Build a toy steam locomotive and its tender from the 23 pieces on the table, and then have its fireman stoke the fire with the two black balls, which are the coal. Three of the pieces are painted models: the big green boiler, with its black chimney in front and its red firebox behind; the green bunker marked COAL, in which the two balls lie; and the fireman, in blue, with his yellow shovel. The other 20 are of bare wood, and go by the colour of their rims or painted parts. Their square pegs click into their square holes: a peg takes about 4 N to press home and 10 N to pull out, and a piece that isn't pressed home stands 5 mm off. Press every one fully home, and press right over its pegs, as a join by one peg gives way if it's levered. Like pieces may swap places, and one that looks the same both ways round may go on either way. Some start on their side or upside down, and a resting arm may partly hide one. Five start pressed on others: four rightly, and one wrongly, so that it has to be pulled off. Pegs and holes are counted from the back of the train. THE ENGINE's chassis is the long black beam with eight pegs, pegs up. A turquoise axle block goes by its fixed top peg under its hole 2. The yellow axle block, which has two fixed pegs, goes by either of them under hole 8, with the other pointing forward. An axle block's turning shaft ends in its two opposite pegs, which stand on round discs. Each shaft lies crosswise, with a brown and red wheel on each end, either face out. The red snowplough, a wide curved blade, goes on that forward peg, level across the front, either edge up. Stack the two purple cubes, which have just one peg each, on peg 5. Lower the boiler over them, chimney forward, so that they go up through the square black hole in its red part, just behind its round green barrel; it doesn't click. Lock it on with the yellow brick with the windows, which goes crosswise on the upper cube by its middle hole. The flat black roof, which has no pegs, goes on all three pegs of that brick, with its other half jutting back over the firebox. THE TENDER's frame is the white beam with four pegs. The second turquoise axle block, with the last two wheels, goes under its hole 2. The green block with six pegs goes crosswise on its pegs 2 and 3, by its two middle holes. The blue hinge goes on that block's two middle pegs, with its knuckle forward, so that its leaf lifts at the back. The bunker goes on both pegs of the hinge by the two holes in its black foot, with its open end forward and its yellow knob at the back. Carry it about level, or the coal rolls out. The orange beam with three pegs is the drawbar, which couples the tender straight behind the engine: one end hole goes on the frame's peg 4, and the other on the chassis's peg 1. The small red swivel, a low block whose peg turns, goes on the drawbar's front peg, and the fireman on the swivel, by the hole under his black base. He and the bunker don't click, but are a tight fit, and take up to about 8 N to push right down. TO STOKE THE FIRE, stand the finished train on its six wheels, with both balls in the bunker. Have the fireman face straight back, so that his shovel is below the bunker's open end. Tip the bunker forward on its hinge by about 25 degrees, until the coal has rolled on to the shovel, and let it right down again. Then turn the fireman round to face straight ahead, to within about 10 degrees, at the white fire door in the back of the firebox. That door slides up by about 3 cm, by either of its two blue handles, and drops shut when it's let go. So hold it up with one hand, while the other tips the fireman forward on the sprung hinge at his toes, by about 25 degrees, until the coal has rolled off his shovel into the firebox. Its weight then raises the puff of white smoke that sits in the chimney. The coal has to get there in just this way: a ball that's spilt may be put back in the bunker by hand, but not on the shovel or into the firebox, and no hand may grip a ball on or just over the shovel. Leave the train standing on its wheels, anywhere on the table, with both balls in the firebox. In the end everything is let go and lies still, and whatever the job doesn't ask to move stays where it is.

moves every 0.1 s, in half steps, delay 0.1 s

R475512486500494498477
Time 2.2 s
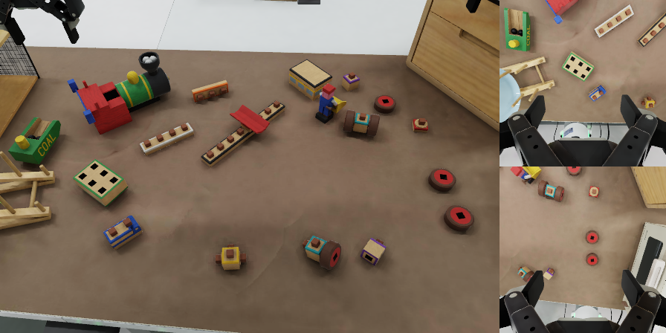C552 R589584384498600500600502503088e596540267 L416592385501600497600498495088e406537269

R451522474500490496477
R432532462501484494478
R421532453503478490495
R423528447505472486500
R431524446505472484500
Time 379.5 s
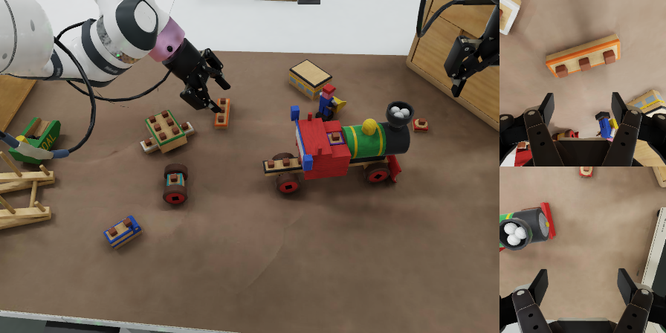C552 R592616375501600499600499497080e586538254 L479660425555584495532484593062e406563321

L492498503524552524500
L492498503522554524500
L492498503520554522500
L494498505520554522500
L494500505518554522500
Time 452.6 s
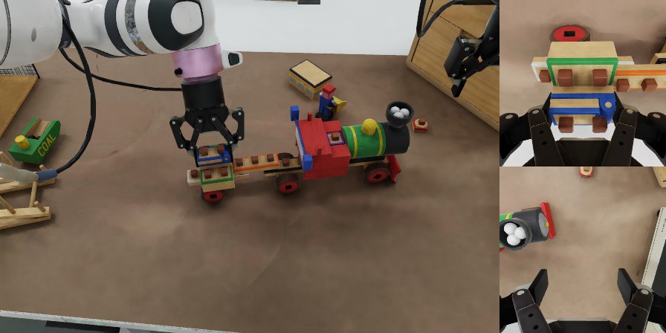C552 R592615375501600499600499497080e586538254 L477652370508588453599496511064e414551306

L500500502500500500514
L500500502500500500508
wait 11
R497496506500498502500e506500503
R488488521505492508500e515500509
R476474546511482513500e530500517
R461460578520472520500e545500530
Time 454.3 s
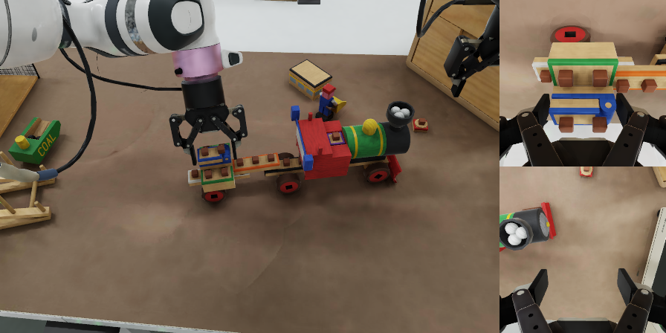C552 R591615375501600500600499498080e587538255 L477652370509588453599496511078e414551306

R450452607524462526500e559504549
R440454628527454528500e565510570
R433466643529450527500e563516591
R428482653528448525500e554526607
R424498658526448520500e537534617
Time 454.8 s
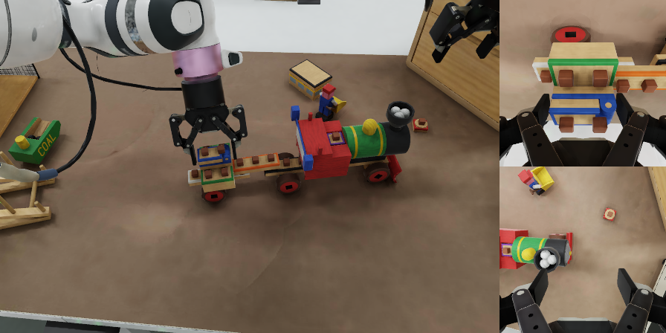C552 R583607392489598515598508521080e593539261 L477652370509588453599496511078e414551306

R422512656525450514500e517540623
R419522650525452506500e497546621
R418528638524454500500e478548612
R422526618522460496500e469546597
R437520596518466494500e467540577
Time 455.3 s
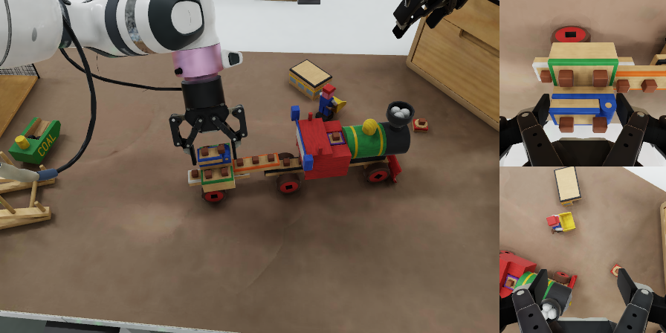C552 R570610415478594526588507548080e596544277 L477652370509588453599496511078e414551306

R454512572514476495500e473532559
R475504551510484497500e482522540
R487500533506490499500
R494498525504492500500
R496498518502494502500
